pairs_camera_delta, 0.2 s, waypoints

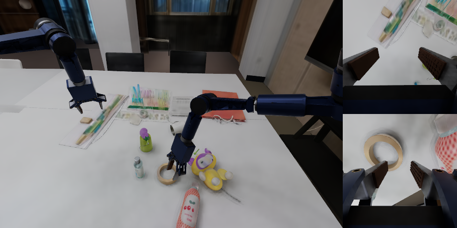R 5 249 693, -27 84 46, 46 54 -71, 46. L -354 -19 726, -16 53 83, 91 -24 33, 75. Base. Camera 688, 0 -80 -60

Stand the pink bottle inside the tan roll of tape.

R: position x=+0 y=-9 z=-7 grip=+29 | L: position x=+0 y=+0 z=+0 grip=+1 | base forward=+0 left=+0 turn_left=+0.0
